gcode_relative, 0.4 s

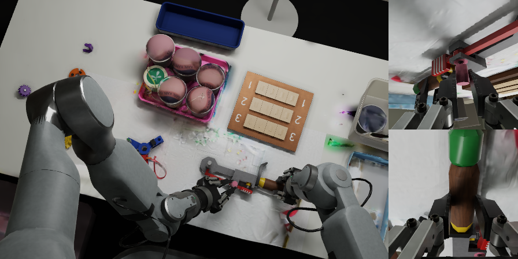R 332 -137 19, 2 26 -97, -100 5 0, 28. L 303 -21 47, 47 -52 -71, 75 66 1, 14. Camera 142 42 1317, 22 6 -97, 26 -97 0

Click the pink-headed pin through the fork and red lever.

T1 G91 G1 X0.0 Y0.0 Z0.0 A0.0 B0.0 C0.0 S0.0
T2 G91 G1 X-1.6 Y1.9 Z-7.7 A-0.2 B0.1 C0.2 S0.0
